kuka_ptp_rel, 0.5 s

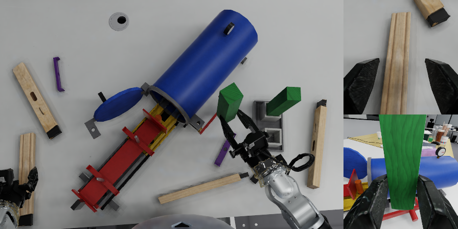R joints 24 -56 5 -46 45 6 -4, 265 -116 195, 88 48 -7, 48 -87 7, 30. L joints 40 49 31 -9 -45 34 -20, 175 379 51, 71 7 -70, 9 -100 0, 54. Camera 123 12 839, 23 -1 -97, -4 -100 0

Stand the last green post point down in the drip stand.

R: PTP_REL {A1 9.59, A2 7.75, A3 -1.28, A4 7.32, A5 -5.44, A6 -10.78, A7 -1.80}
R: GRIP(15.2)
L: GRIP(55.4)
